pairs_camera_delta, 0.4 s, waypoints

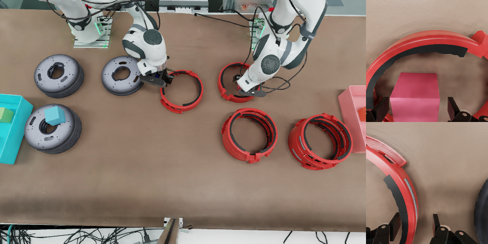R -112 -205 1155, 1 32 95, -95 -29 11, 51. L 324 -204 1147, 1 2 100, -99 -10 1, 88. Camera 1056, 0 -33 -95

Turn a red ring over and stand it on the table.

R: position x=+7 y=+4 z=+0 rotation rx=-0.1 ry=+0.1 rz=+0.2 grip=-3 | L: position x=+4 y=-4 z=+0 rotation rx=-0.4 ry=+1.2 rz=+0.7 grip=-4
